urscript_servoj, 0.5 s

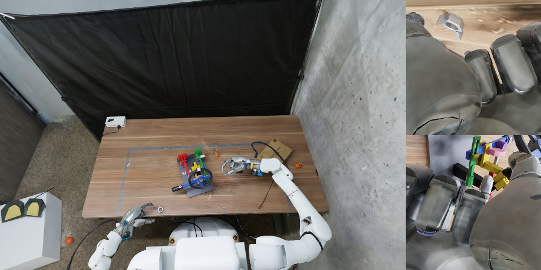R joints -42 -63 -20 -106 34 -15 46, 460 -121 205, -48 77 -43, -82 -23 52, 31, tips -43 -144 232, -40 -184 233, -13 -144 130, 6 -146 130, 25 -150 123. L joints 104 34 -24 -99 15 -40 -16, 295 298 44, 12 -70 -71, 98 17 0, 67, tips -44 126 237, -44 204 237, -12 143 138, 9 144 134, 28 149 125. Camera -86 2 1391, 56 -1 -83, -4 -100 -2
servoj([-0.7308, -1.0909, -0.3524, -1.8483, 0.5891, -0.2581, 0.8046]) # right
rq_move(171) # right
set_thumb([-0.043, -0.144, 0.232]) # right
set_index([-0.040, -0.184, 0.233]) # right
set_middle([-0.013, -0.144, 0.130]) # right
set_ring([0.006, -0.146, 0.130]) # right
set_little([0.025, -0.150, 0.123]) # right
servoj([1.8097, 0.5882, -0.4171, -1.7291, 0.2657, -0.7013, -0.2835]) # left
rq_move(74) # left
set_thumb([-0.044, 0.126, 0.237]) # left
set_index([-0.044, 0.204, 0.237]) # left
set_middle([-0.012, 0.143, 0.138]) # left
set_ring([0.009, 0.144, 0.134]) # left
set_little([0.028, 0.149, 0.125]) # left

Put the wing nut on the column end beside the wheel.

rq_move(163) # right
set_index([-0.040, -0.183, 0.233]) # right
servoj([1.7115, 0.5862, -0.3313, -1.7151, 0.3207, -0.6482, -0.2769]) # left
rq_move(78) # left
set_thumb([-0.044, 0.125, 0.237]) # left
